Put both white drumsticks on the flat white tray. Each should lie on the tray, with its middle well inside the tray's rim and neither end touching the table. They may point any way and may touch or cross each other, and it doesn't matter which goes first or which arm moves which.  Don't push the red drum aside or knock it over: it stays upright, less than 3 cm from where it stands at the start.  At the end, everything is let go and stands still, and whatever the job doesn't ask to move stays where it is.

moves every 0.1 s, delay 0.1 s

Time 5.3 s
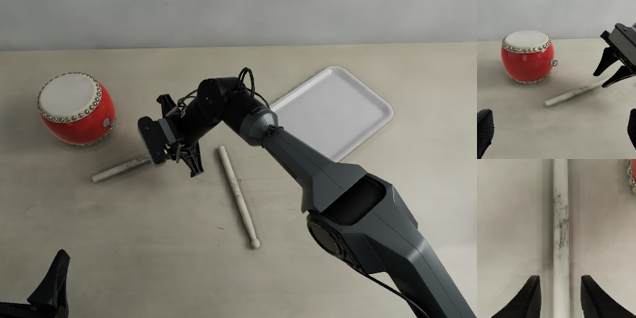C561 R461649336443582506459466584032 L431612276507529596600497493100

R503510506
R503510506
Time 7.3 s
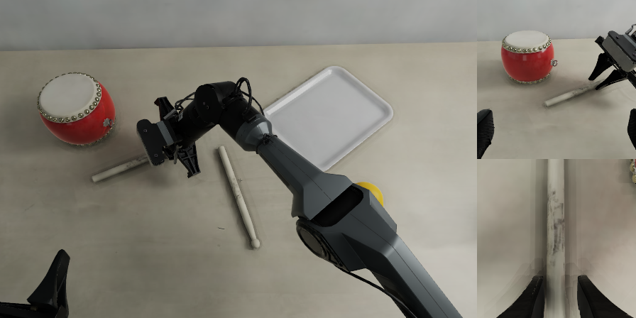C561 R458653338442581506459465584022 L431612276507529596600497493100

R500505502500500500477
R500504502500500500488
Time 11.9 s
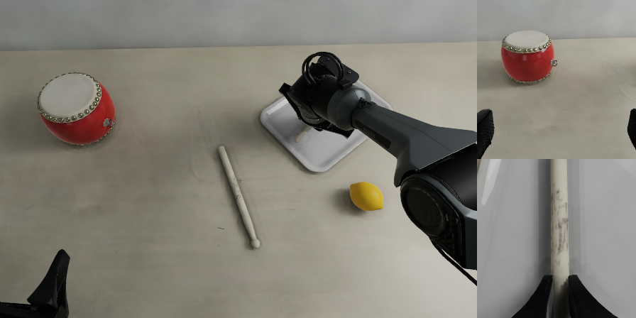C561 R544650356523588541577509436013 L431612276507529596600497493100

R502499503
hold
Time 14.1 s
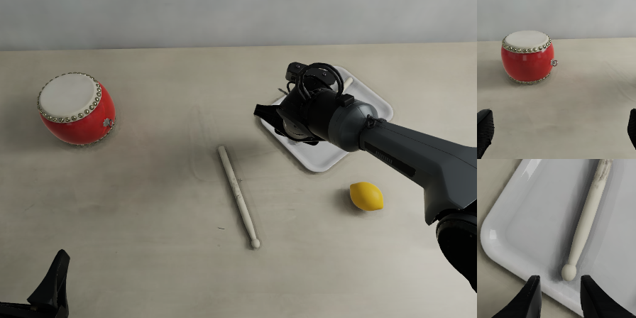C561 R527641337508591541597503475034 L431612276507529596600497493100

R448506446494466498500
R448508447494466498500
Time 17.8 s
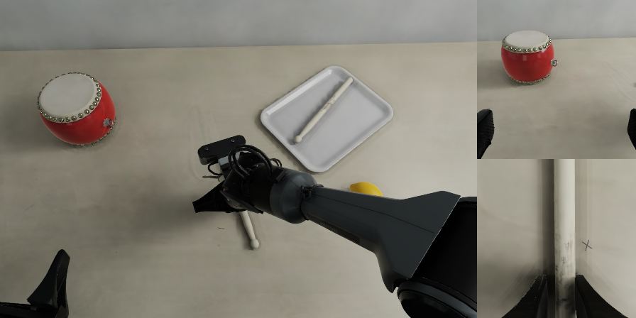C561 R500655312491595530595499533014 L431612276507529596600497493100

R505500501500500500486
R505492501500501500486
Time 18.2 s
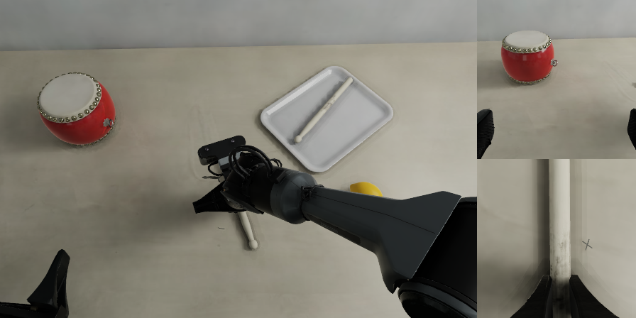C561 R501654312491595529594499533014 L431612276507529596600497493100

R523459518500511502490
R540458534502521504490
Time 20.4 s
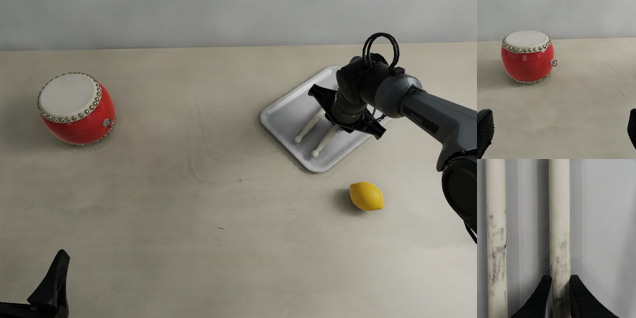C561 R557652353513595529577508437014 L431612276507529596600497493100

R503497504
R502497503
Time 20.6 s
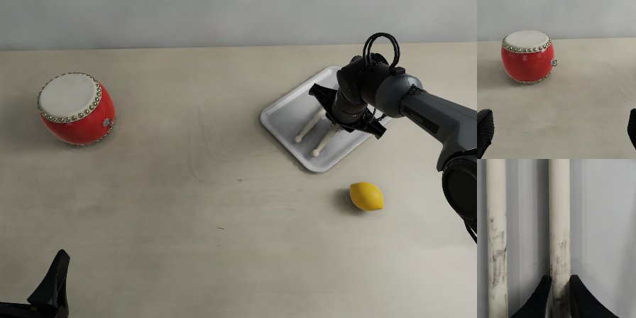C561 R557652354513595530577509437014 L431612276507529596600497493100

R501498501
hold
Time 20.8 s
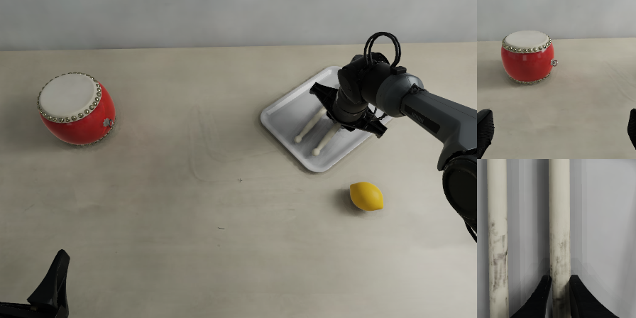C561 R557652354513594530577509437014 L431612276507529596600497493100

hold
hold
R500499500500499500518
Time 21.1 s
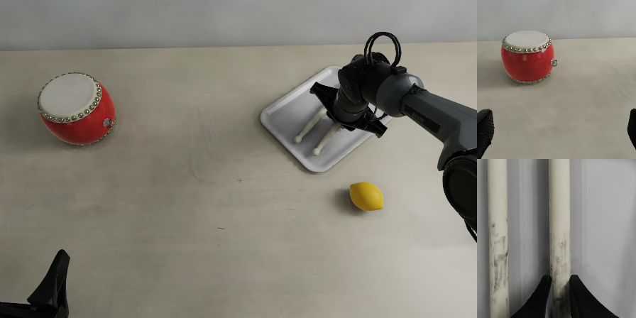C561 R557652354513594530577509437014 L431612276507529596600497493100

R500499500500499500518
R500499500500500500514
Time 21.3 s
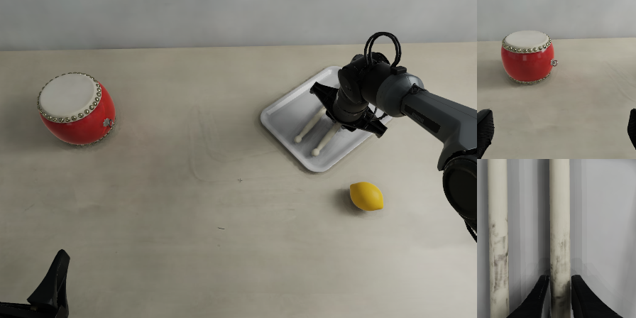C561 R557652354513594530577509437029 L431612276507529596600497493100

hold
hold
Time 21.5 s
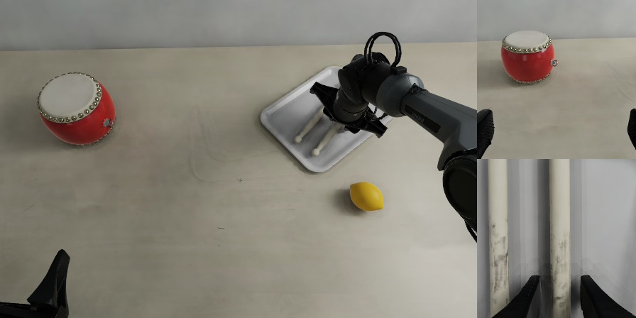C561 R557652354513594530577509437031 L431612276507529596600497493100

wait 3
R500498500
R500487498
R500477497
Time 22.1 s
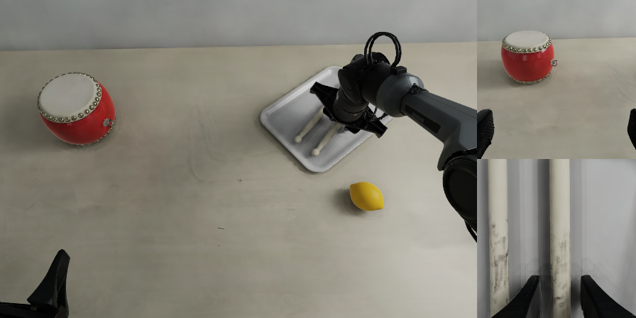C561 R558651354513594530577509437031 L431612276507529596600497493100

R501461489503499501510
R502451481505499502510
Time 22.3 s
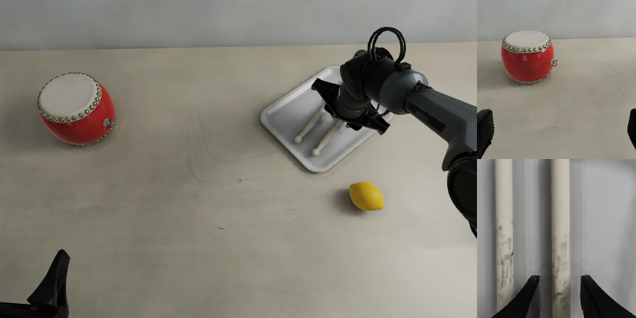C561 R558645354514594532577510437036 L431612276507529596600497493100

R503452468506499502531
R504457460505499502527
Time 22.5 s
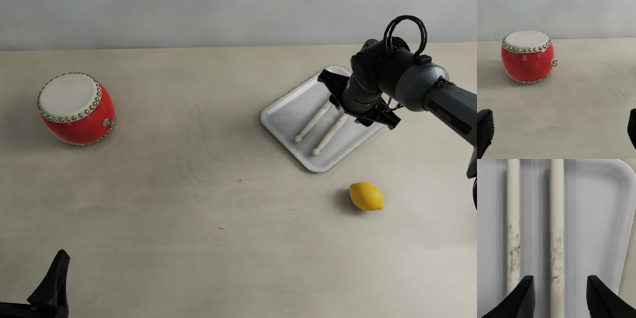C561 R559636350512593536577514438054 L431612276507529596600497493100

R503469461503499502515
R502478466
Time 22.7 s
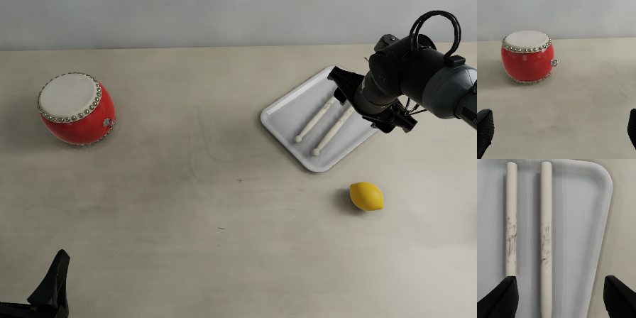C561 R561629343512592538577516438068 L431612276507529596600497493100

R499490479
R497498489
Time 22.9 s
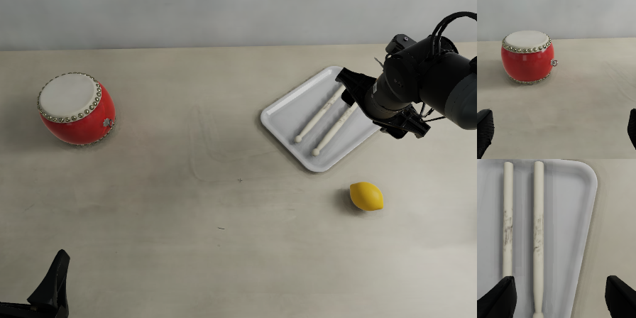C561 R562625339511591539577517438069 L431612276507529596600497493100

R496502495
R496504496
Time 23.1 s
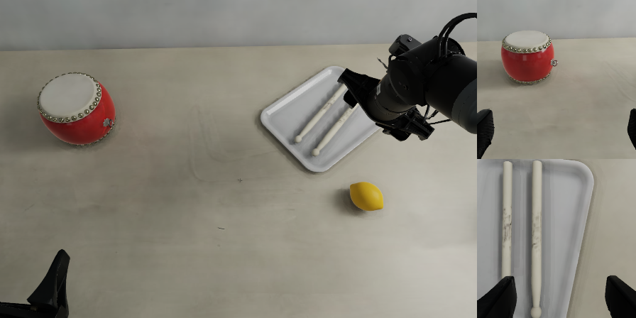C561 R562625339511591539577517438069 L431612276507529596600497493100

R496504496
R497503498
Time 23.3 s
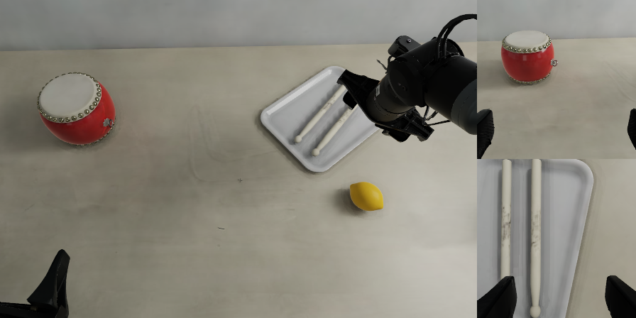C561 R561626338511592538577516439069 L431612276507529596600497493100

R498501499
hold
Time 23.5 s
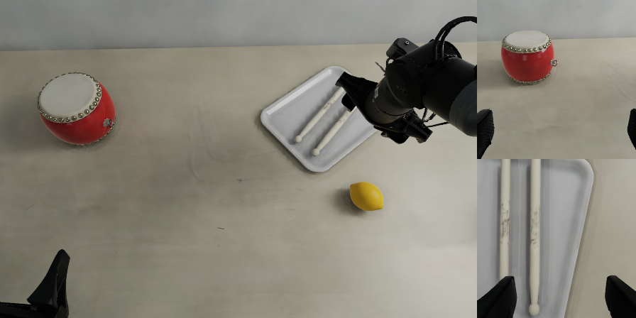C561 R561626338511592538577516439069 L431612276507529596600497493100

hold
hold
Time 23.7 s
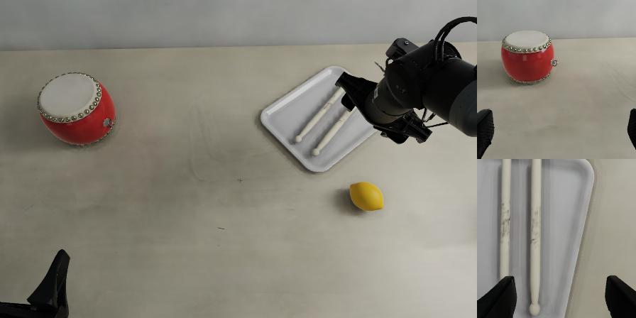C561 R561626338511592538577516439069 L431612276507529596600497493100

hold
hold
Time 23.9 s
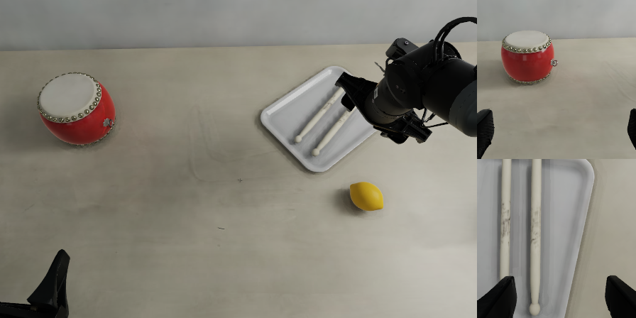C561 R561626338511592538577516439069 L431612276507529596600497493100

hold
hold
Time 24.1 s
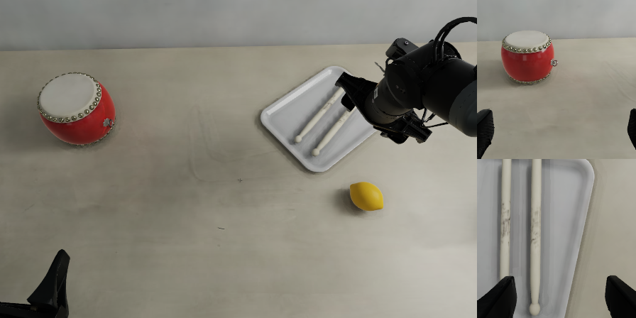C561 R561626338511592538577516439069 L431612276507529596600497493100

hold
hold
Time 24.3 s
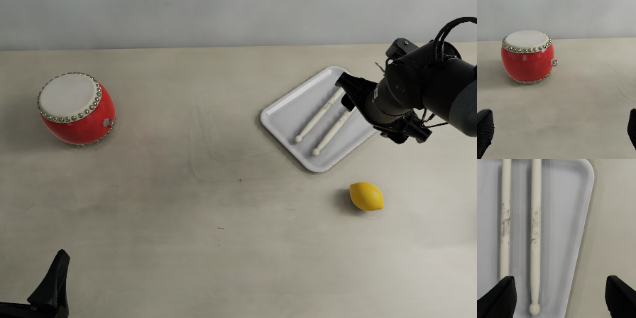C561 R561626338511592538577516439069 L431612276507529596600497493100

hold
hold
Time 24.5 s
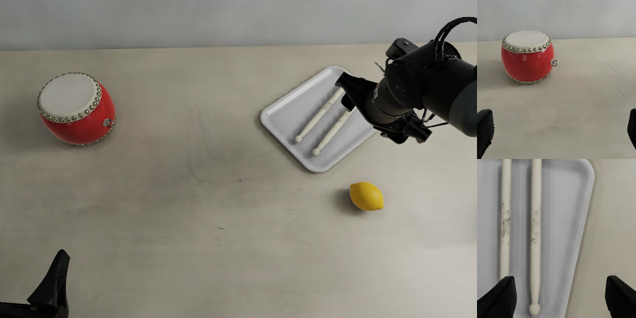C561 R561626338511592538577516439069 L431612276507529596600497493100

hold
hold
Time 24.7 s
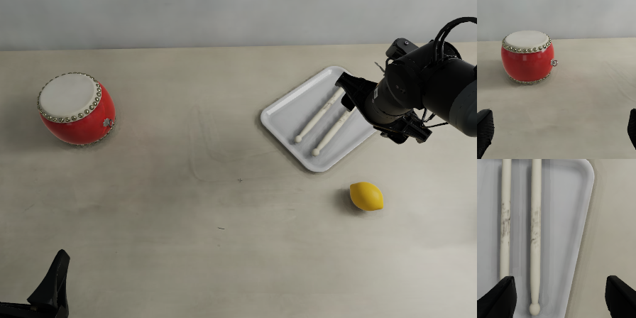C561 R561626338511592538577516439069 L431612276507529596600497493100

done
